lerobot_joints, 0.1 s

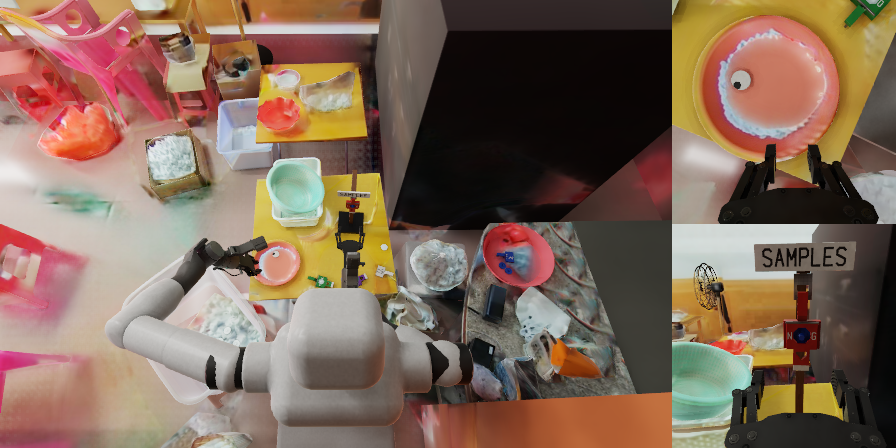R joints 6 15 -56 -87 5 -17 -57, 475 -57 283, 99 -4 15, -4 -100 2, 64. L joints -54 67 87 -85 -37 18 -39, 404 291 123, 18 -40 -90, -91 -41 0, 30. Camera -83 4 1414, 46 -1 -89, -2 -100 0
{"right_j1.pos": 6.0, "right_j2.pos": 15.3, "right_j3.pos": -56.3, "right_j4.pos": -87.1, "right_j5.pos": 5.2, "right_j6.pos": -16.8, "right_j7.pos": -56.5, "right_grip.pos": 88, "left_j1.pos": -53.5, "left_j2.pos": 66.8, "left_j3.pos": 87.2, "left_j4.pos": -84.7, "left_j5.pos": -37.4, "left_j6.pos": 18.2, "left_j7.pos": -38.9, "left_grip.pos": 41}

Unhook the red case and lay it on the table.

{"right_j1.pos": 7.4, "right_j2.pos": 13.5, "right_j3.pos": -55.4, "right_j4.pos": -85.0, "right_j5.pos": 5.1, "right_j6.pos": -17.7, "right_j7.pos": -57.5, "right_grip.pos": 88, "left_j1.pos": -53.6, "left_j2.pos": 66.8, "left_j3.pos": 87.0, "left_j4.pos": -84.7, "left_j5.pos": -37.6, "left_j6.pos": 18.1, "left_j7.pos": -39.0, "left_grip.pos": 42}
